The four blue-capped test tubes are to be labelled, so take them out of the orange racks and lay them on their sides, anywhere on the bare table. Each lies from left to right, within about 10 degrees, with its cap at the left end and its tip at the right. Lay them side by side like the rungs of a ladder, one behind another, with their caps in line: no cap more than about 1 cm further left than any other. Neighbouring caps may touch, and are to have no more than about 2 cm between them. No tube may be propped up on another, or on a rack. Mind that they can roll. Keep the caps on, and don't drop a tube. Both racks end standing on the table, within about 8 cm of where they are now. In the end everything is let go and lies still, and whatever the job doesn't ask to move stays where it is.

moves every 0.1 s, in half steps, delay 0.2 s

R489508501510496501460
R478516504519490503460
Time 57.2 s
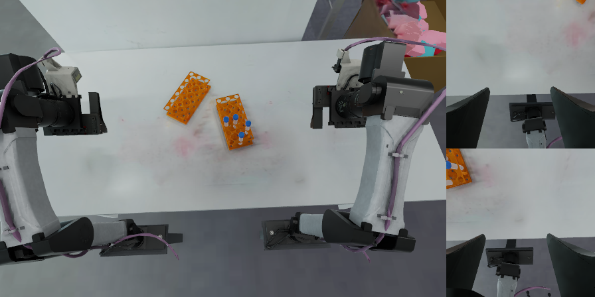C569 R570641322498590544600501503087 L408640317497586551600502501087

R456526502532484506473
R432528499540476508495
R416534493539472513500
R415540495537474516500
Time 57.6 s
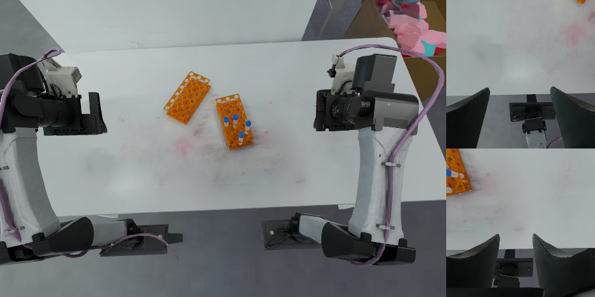C569 R568647324496584554600500506045 L408640317497586551600502501087

R433532495525482514500
R433534495524482515500
R429534502528480516500
R439528494522482514500
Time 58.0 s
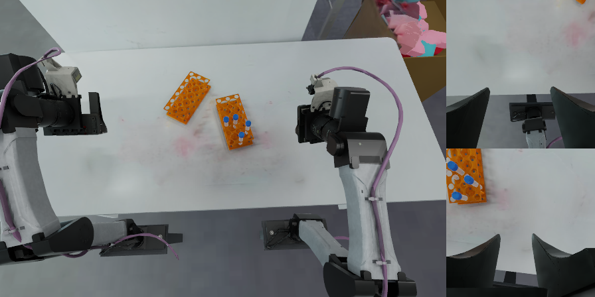C569 R557654325486571569598501520044 L408640317497586551600502501087

R437532493521482516500
R431534501528480516500
R439530497521482516500
R437536493519480514500
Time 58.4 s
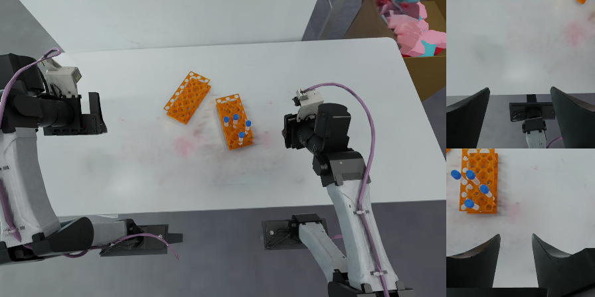C569 R548661327476559577596501530044 L408640317497586551600502501087

R432534499525478517500
R441532494519480514500
R440538493518478513500
R438534499524478515500
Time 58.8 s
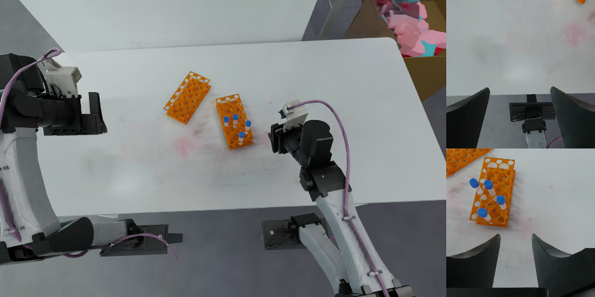C569 R539668329464545582592500540044 L408640317497586551600502501087

R441532494519478514500
R450536491514478512500
R453530496515478513500
R456532493514478512500
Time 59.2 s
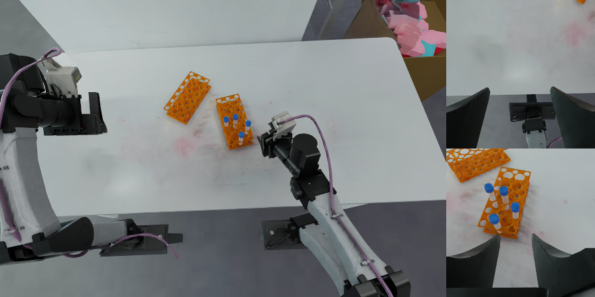C569 R531673330454531583587499548044 L408640317497586551600502501087

R461530490506480508500
R467522490506482508500
R470514492509482508500
R472514492509482508500
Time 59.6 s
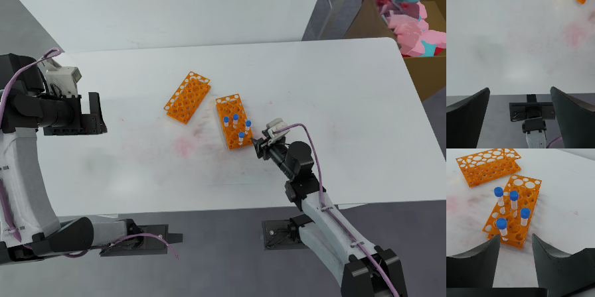C569 R526678331446520582583497556044 L408640317497586551600502501087

R474516491508482507500
R478514492506484505500
R480514493506486505500
R481512494509486505500
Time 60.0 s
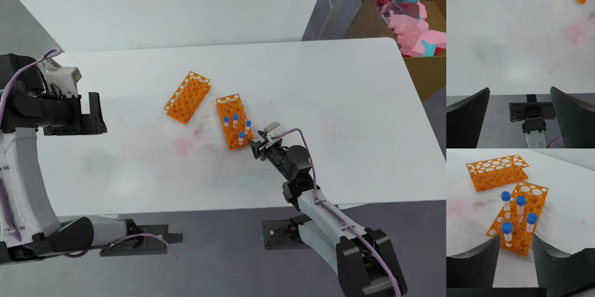C569 R522680331440513579579496561044 L408640317497586551600502501087

R487512494505488504500
R491510492499490502500
R494500492499494502500
R495494496
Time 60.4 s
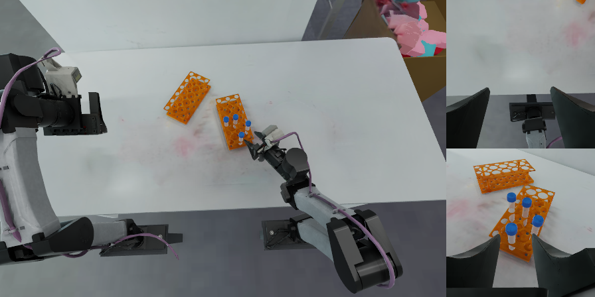C569 R520682331436510576576496564044 L408640317497586551600502501087

R497494497
R497494497
R497494497
R498494499
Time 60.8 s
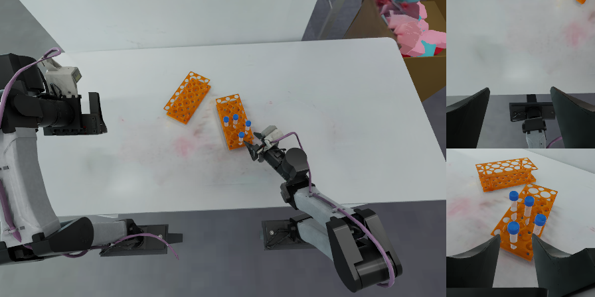C569 R520682331436510576576496565044 L408640317497586551600502501087

R498494499
R500494500
hold
hold
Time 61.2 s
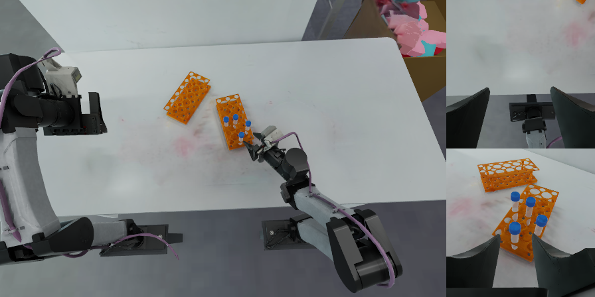C569 R520682330435509575575496566044 L408640317497586551600502501087

hold
hold
R500514500497500500500
R499528502494500498500
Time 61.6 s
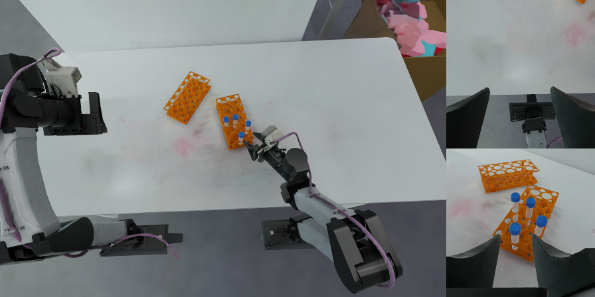C569 R520682330435509575575496566044 L408640317497586551600502501087

R495550506487500497500
R491566508481500494500
R487562512484498494500
R483546517488498495500
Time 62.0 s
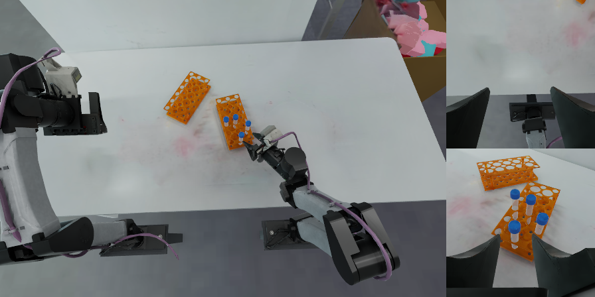C569 R519686331435512575575498566044 L408640317497586551600502501087

R482532521493498496500
R482508521
R479496524
R478492526506498502500
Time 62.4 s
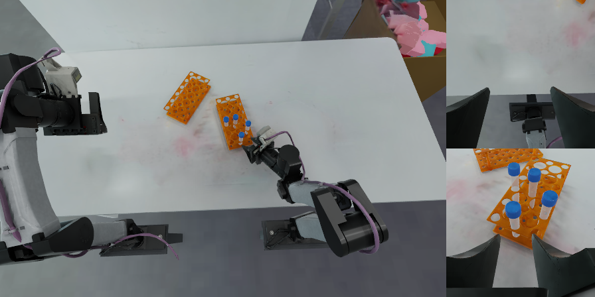C569 R519696332435522573575502566044 L408640317497586551600502501087

R478498526
R479500524503498500500
R480498523
R479494524
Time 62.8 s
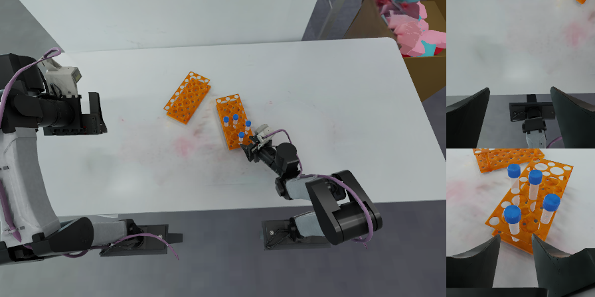C569 R517697334434521572574502567044 L408640317497586551600502501087

R478494526
R480492523
R484492518
R490492515
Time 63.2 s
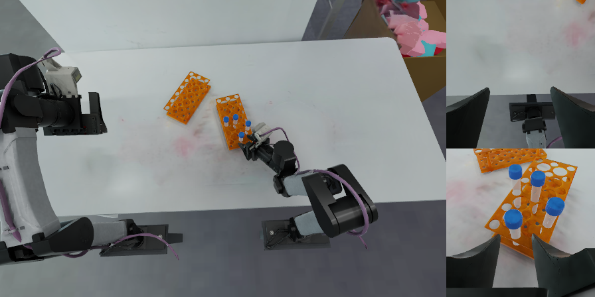C569 R515697335433522571574503568044 L408640317497586551600502501087

R490492515
R490492515
R490492515
R492494512
R496496507
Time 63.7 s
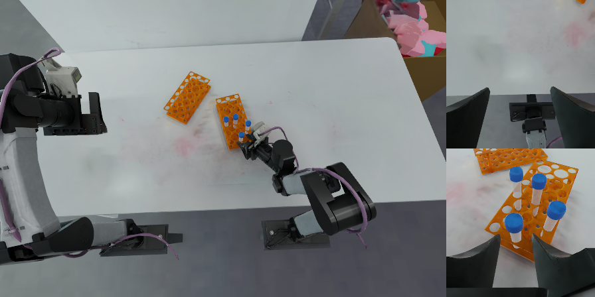C569 R514697336433521572573502568044 L408640317497586551600502501087

R499498504
hold
hold
hold
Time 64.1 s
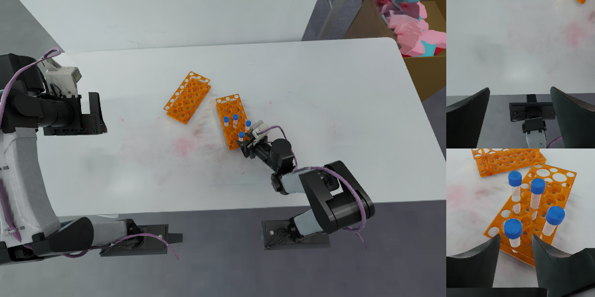C569 R514697337434520572574501567044 L408640317497586551600502501087

hold
R498500499500498500460
R498500499500498500460
R498500499500498500476
R498498499500498500488
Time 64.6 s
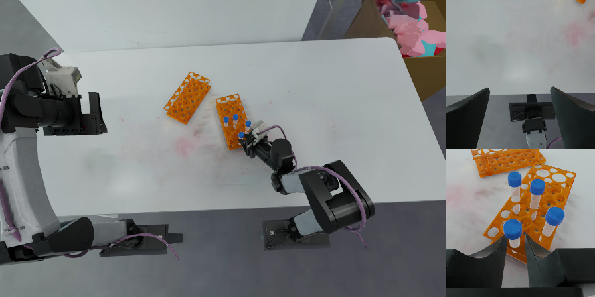C569 R514697337434520572574501567019 L408640317497586551600502501087

R499496502500498500488
R497494503500500500488
R496486505
R496476505
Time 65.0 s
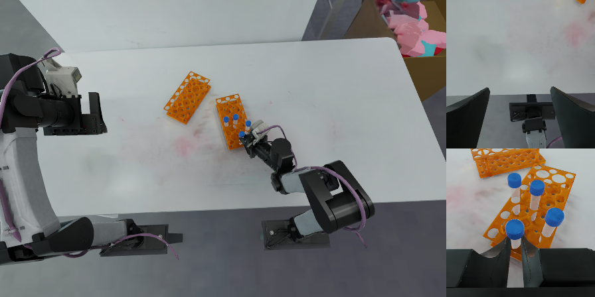C569 R514696338434520572574501567013 L408640317497586551600502501087

R496456505
R497436503
R496414505509500502490
R497402503509498502490
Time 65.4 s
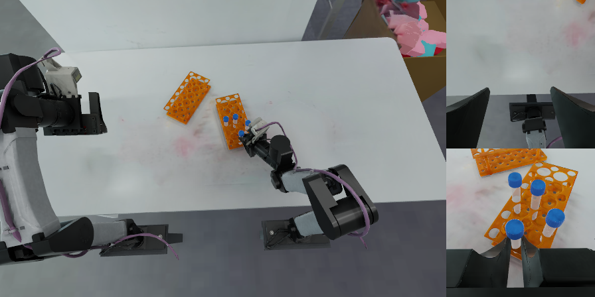C569 R513694338434524571574503567013 L408640317497586551600502501087

R497394503510500504490
R500388503510500504490
R493404496505496494490
R484420491500490484490
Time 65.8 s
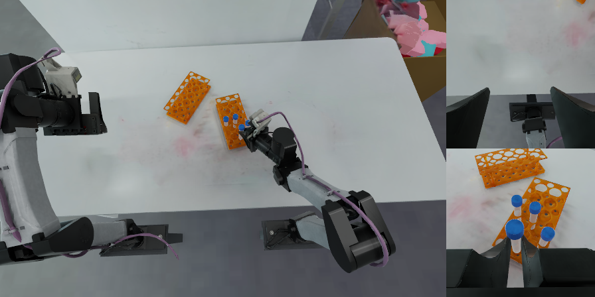C569 R513682338434524571574503568013 L408640317497586551600502501087

R471444485499484473490
R462460480498480466490
R457478479499480462490
R459488483498480459490
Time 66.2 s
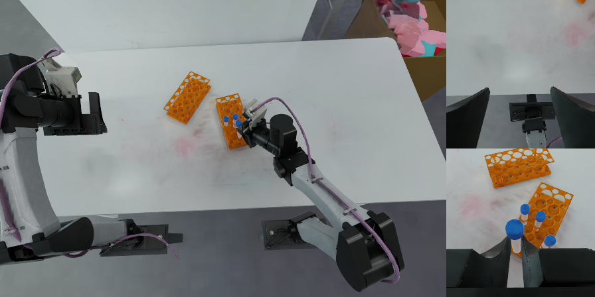C569 R509674335432536564569501572013 L408640317497586551600502501087

R464510487495482456490
R468522488494482455490
R469526489494480455490
R472528489494480455490
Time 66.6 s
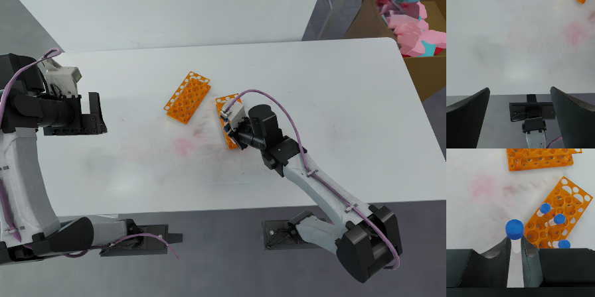C569 R501675329436558550556492582013 L408640317497586551600502501087

R474530491494480458490
R475534492494480458490
R478538494491480458490
R480540493490478457490
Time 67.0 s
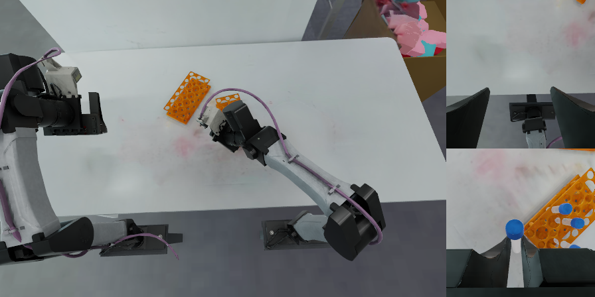C569 R496681326447577536543488589013 L408640317497586551600502501087

R483544496490478457490
R483544496491478458490
R487546497491478458490
R490548496490478457490
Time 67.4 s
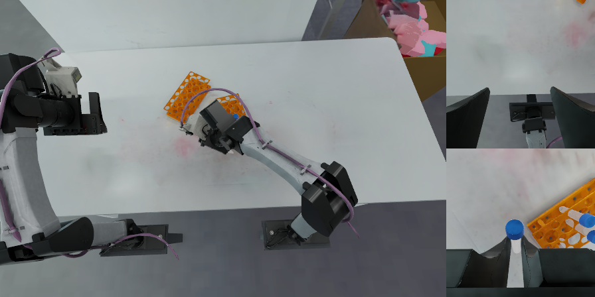C569 R492688324462589524531488594013 L408640317497586551600502501087

R493550499489476458490
R494552500489476458490
R499550502489478458490
R499544502489480464490
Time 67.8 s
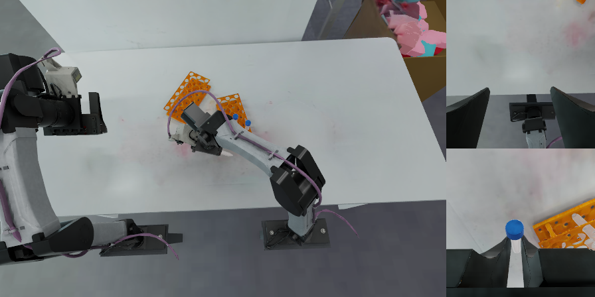C569 R490698322484598510515493599013 L408640317497586551600502501087

R500536503494482471490
R505528504494484476490
R506522502494488479490
R506520502494490482490
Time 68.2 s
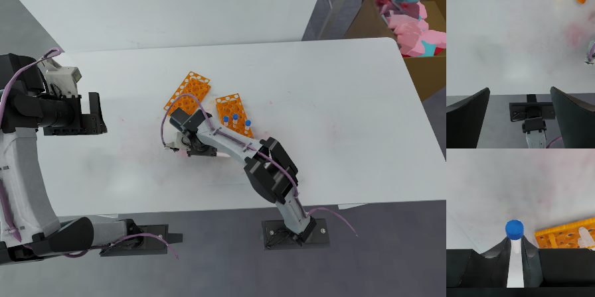C569 R489704321501600503505497600013 L408640317497586551600502501087

R507522501496490483490
R507518498496490486490
R507518498495490485490
R507518498495492485490
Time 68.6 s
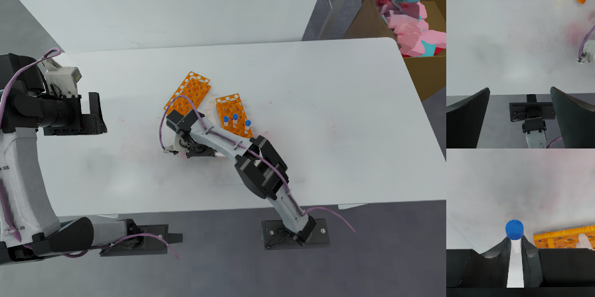C569 R489707322508600501500499600013 L408640317497586551600502501087

R507514498495494488490
R508510497498496490490
R507504498498496493490
R507502498498496496490
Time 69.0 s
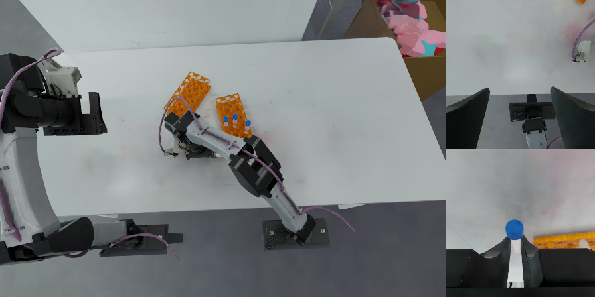C569 R489709322513599499498502600013 L408640317497586551600502501087

R507502498
R508504497497498495490
R508504497
R506504500
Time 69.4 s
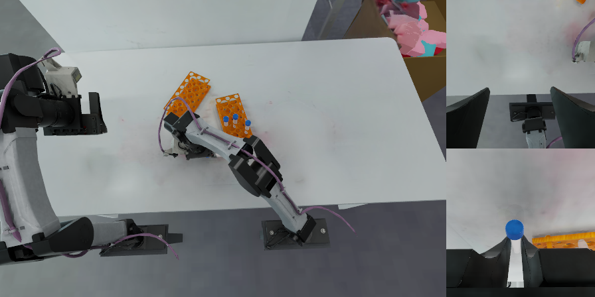C569 R490709322514599499497502600013 L408640317497586551600502501087

hold
hold
hold
R501510498498500499490
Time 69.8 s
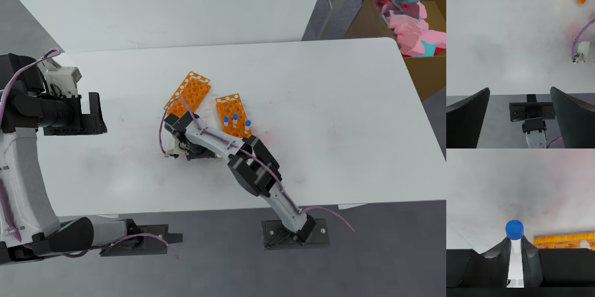C569 R490710321515599498496503600013 L408640317497586551600502501087

R503516497497500497490
R505522497497500495490
R504518495
R504516495497500497490
R504516495497500497490
R504518495
